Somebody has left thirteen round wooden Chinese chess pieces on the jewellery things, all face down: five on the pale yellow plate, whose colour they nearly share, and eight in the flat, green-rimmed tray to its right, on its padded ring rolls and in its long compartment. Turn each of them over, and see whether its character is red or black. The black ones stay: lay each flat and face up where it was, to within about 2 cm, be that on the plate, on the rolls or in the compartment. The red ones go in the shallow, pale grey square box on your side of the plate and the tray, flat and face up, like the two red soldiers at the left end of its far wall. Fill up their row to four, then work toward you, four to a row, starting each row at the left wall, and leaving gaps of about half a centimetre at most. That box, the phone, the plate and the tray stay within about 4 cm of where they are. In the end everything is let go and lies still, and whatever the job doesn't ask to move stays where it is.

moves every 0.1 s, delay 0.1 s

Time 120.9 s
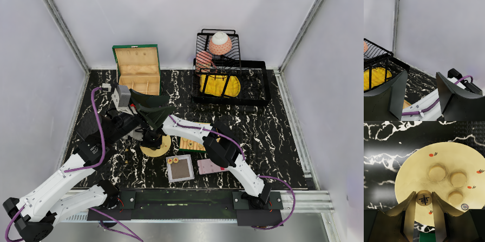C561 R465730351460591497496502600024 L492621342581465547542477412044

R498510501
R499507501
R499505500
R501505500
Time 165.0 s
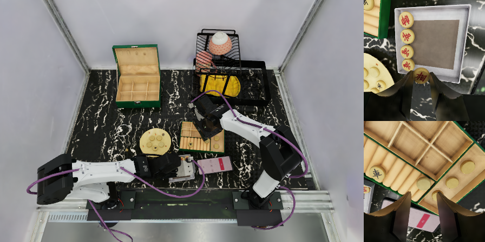C561 R529720360482595527584501554040 L492724325549580535516531406024

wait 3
R500504500 L500503500500500502490
R500507500 L501506501499500503490
R500514501 L500512503498499506490
R500521501 L501517504497498508490
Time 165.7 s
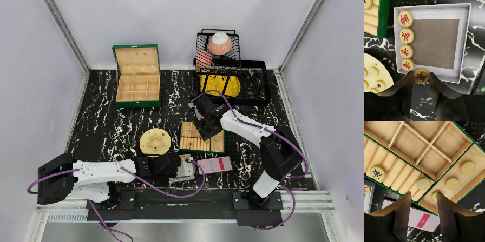C561 R529720361481594528584501554040 L491726325547581535516531406024

R501525499 L502515505498498507490
R503527497 L505509507498498505490
R503525497 L504505506499498503490
R502523498497501498500 L504502507
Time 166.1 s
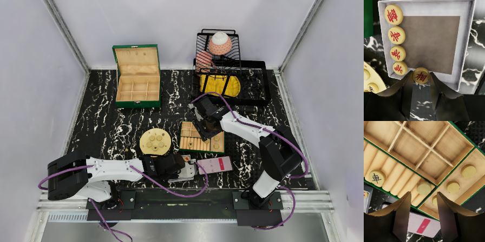C561 R528723361480593529584501554040 L490731325540586533513530406024

R502521497497500498500 L504499506
R503520496496500498500 L504499506
R504519495496500498500 L504499505
R504518495496500497500 L504499505
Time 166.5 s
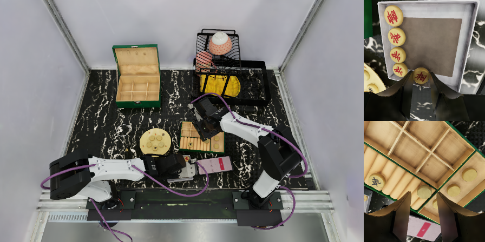C561 R528723362479593530584501554040 L491731325540586533514530406024

R505519494496500497500 L504499505
R505516494496500497500 L504499505
R503510496497500498500 L503499504
R501503500 L502499503
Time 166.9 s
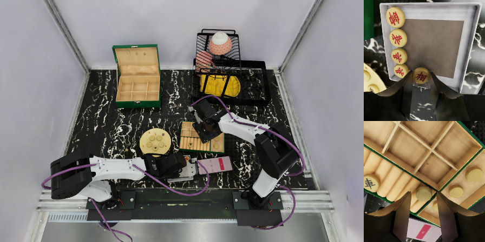C561 R529728360482595526584501554040 L491731326540586533514530406024

hold
hold
hold
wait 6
R499499501500500501476 L501500500500500501514
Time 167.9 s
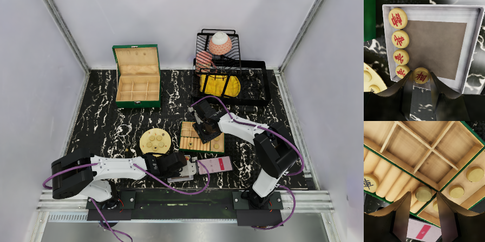C561 R529728360482595526584501554040 L491731326539586533515530406024

R499499501500500501476 L501500500499500501508
R498499500500500501483 L500500500500500501506
R498499499500500501492 L497502498
R497499499500500501492 L497502498
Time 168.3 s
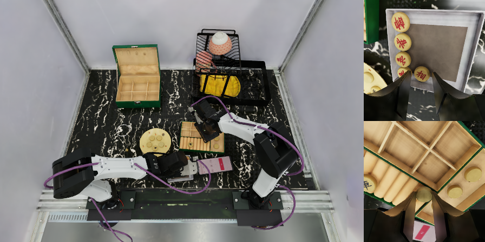C561 R529728360483595527584500554025 L492731327540585534515530406032

R498499500500500501492 L497502498
L497502498
R499491500 L497502499
R499483500 L497501501
R499471500 L497501504
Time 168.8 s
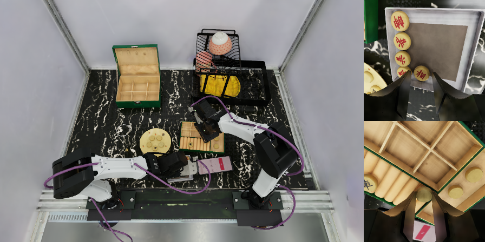C561 R529728360482595527584501554025 L492731327539586534515530406032

R500460501 L497501507
R500460498498501503490 L498501508
R502463495496502507490 L499501507
R499462489488504517490 L501501504
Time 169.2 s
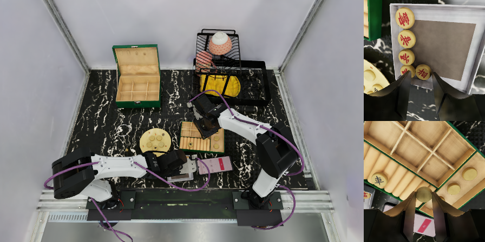C561 R526721362479595525584504554025 L491731329538586534516530406032

R496458488482506526490 L501501503
R488448487475507538490 L501500502
R481441482470507547490 L502500502
R475436476466506553490 L502492501
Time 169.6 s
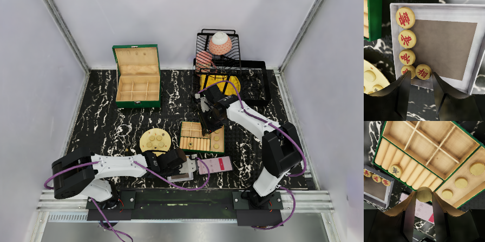C561 R526712362454588510582538542025 L491731329538586533515530406032

R471434473463505556490 L502484499
R469432472461505558490 L502472497
R469430474460505560490 L503462495
R471434476462505557490 L504460497501500493500
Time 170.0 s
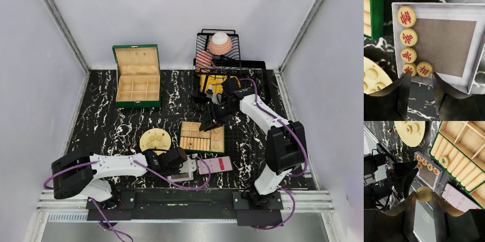C561 R520698358420560495558579519025 L491728329537587533515530406032

R475439477464504554490 L503464498501499489500
R476441480474502544490 L503463502500498477500
R475437485485501538490 L506459506500497466500
R474443482492499530490 L509450513500495452540
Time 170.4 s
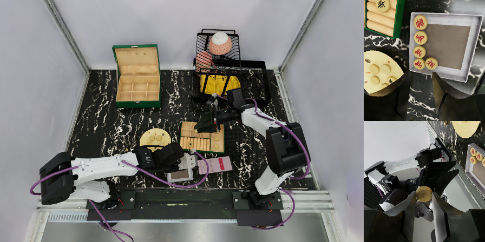C561 R513690355402518492520596482025 L491715330550579535521528406032

R473452474495497523490 L516441516501496442540
R477458471496496519490 L524433516501497435529
R483464473498497515490 L529426516502498432500
R490471480500498511490 L531420515504500430500
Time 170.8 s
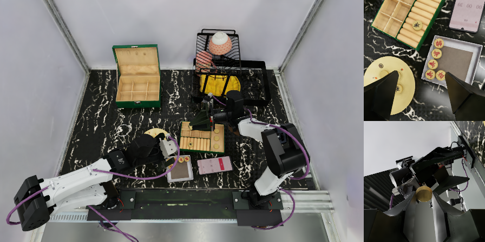C561 R506683351401503489506597477025 L490701337578544544543513411072

R496479490501500507490 L529414514505500428500
R499488496501501504490 L529415514507500433500
R499495497 L528414514508500436500
R499499497 L529424514508500446500
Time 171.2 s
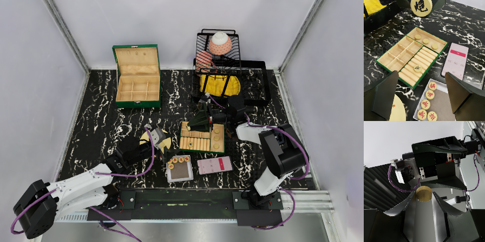C561 R505678349401498487501598478025 L497688343588501548548490413072

R499501497 L529435514508500455500
R499502497 L524445509508500465500
R499501498 L519448505509500473500
L510446500510500479500
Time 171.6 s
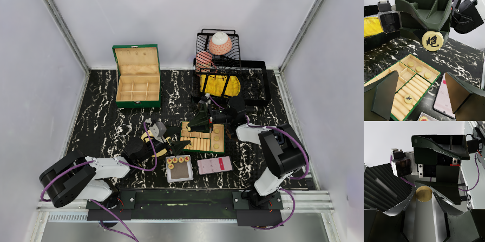C561 R505678348401498487501597477025 L505684349585481549545478414072

L504453498508500484500
R500498501 L501468496505501489500
L501478495503501492500
L501479495504501492500
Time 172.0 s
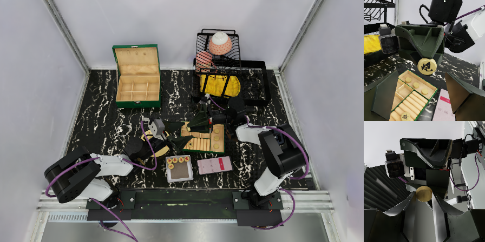C561 R505678349401497488500597477025 L505678349583472549544478413072

L501479495504501492500
L501481495503501493476
L500487497502501496476
L500493498501500498482
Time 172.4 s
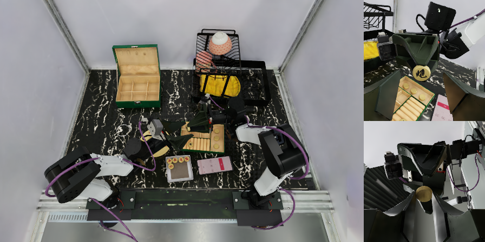C561 R505678349401497488500597477025 L506673348581466547542478412049

L499497499
hold
hold
hold
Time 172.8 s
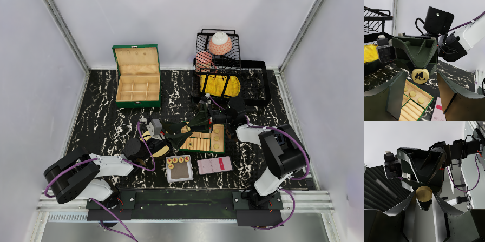C561 R505678349401497488500597477025 L506672348581465547542478412048

hold
L500502500
L500503500
L500503500
L500503500
L500503500
L500503500
L501503500
L500503500
L500503500
L500502501
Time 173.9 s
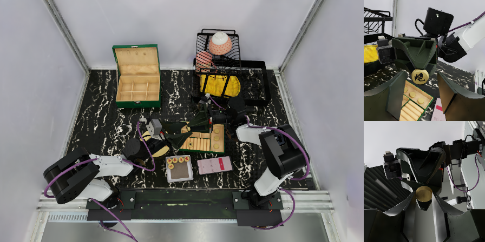C561 R505678349401497488500597477025 L506672348581465547542478412048

L500503501
L500502500
hold
hold
hold
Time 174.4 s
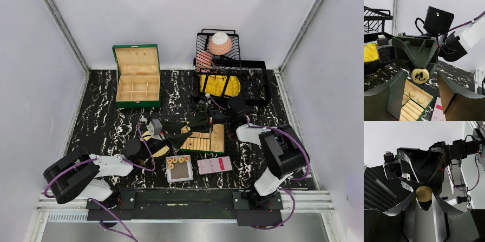C561 R505678349401497488500597477025 L506672348581465547542478412048

hold
hold
L500500500500500500468
L500500500500500500468
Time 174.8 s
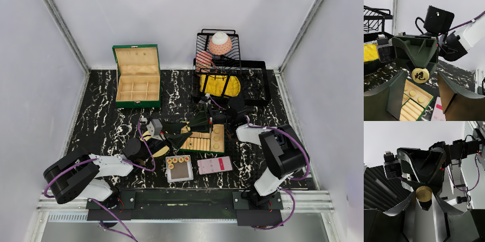C561 R505678349401497488500597477025 L506673348581465547542478412039

L500500500500500500477
L500500499500501500492
L500500500500501500492
L500500499500501500492
R500500501500500500521
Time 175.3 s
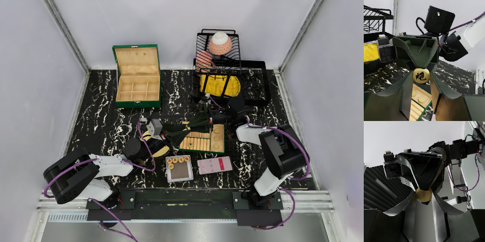C561 R505678348401497488500597477025 L506673348581466548542478412024

R500500501500500500521
R500500500500500500517
hold
hold
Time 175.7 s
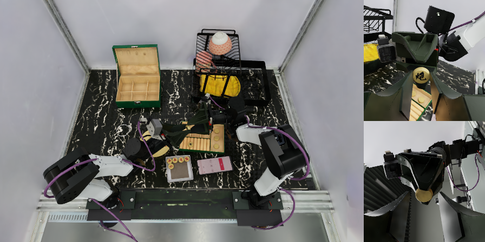C561 R505678348401497488500597477044 L506673348581466547542478412024

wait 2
R507501504 L498500499
R514502507 L495500498
R524502511501500500500 L492500496
R531502515502500500500 L489502495
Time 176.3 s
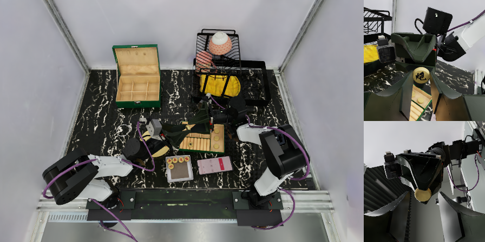C561 R508678350401498490500597478044 L505671347581464546541478411024

R525494511509503499500 L490504497
R516486506515506497500 L493506500
R506469501528512495500 L496507503
R502451500541518494500 L497509504498499502490
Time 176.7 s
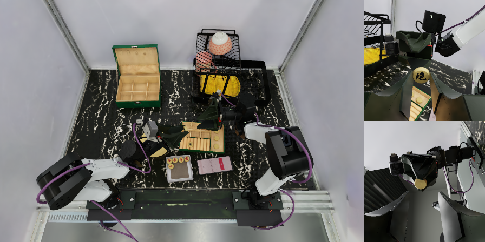C561 R515676353400500496501599486044 L503670345581463545540479411024

R500441505551525493500 L497509504498499502490
R500442510555531491500 L497508504498498501490
R499446514554534490500 L501511505496499506490
R498446516555536490500 L506514505495500510490
